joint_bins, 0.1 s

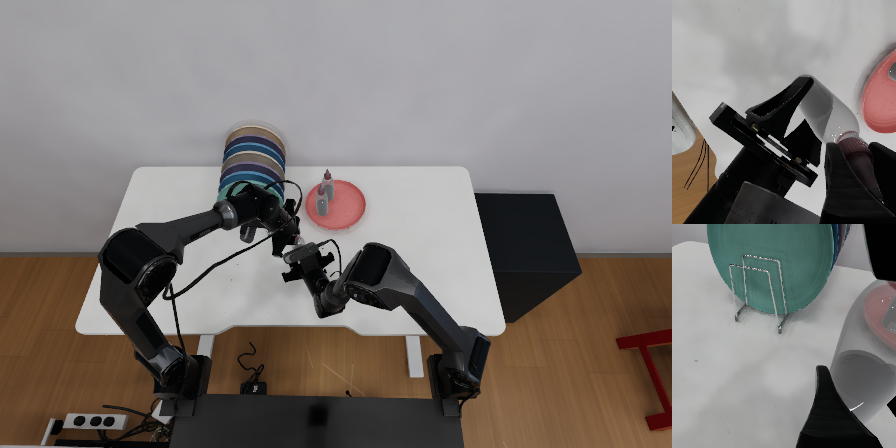R joints 62 135 -55 43 -57 -13, 317 60 101, 82 40 -42, 44 -90 1, 37. L joints -37 102 -69 -2 44 -112, 312 68 197, 18 -21 -96, 95 -20 22, 21. Camera -152 -47 1011, 53 1 -85, 0 -100 -1

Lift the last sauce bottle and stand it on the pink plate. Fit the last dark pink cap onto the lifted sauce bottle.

128 128 128 128 128 128 0 128 129 126 128 128 128 0
